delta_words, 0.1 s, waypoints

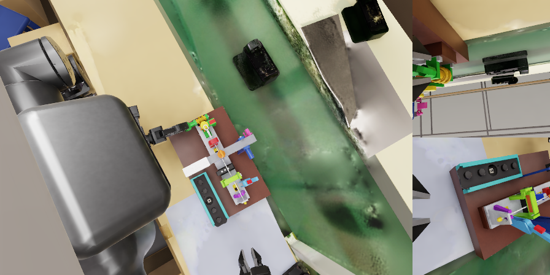R 131 823 -226, -9 81 58, 99 0 15, 25. L -83 877 196, 90 20 38, 24 -97 -6, 22. Camera 973, 0 98 18, 100 0 0

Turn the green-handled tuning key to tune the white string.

R away 1 close 1 L right 2 near 4 tipaway 31 cw 7 tipleft 13 close 7
